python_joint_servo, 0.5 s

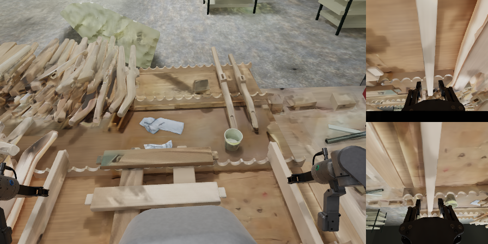R joints 103 88 -91 -118 -35 -54 60, 415 -361 140, 50 -1 -87, 0 100 -2, 40. L joints -36 105 31 -110 54 -60 -26, 405 448 133, 48 0 -88, -1 100 0, 41. Camera -45 20 790, 76 -3 -65, -4 -100 0
right.servo_j([1.791, 1.530, -1.587, -2.066, -0.612, -0.951, 1.046])
right.gripper.move(0.040)
left.servo_j([-0.629, 1.828, 0.549, -1.917, 0.947, -1.039, -0.461])
left.gripper.move(0.041)

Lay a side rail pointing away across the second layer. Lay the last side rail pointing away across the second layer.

right.servo_j([1.786, 1.530, -1.593, -2.067, -0.610, -0.949, 1.037])
left.gripper.move(0.040)
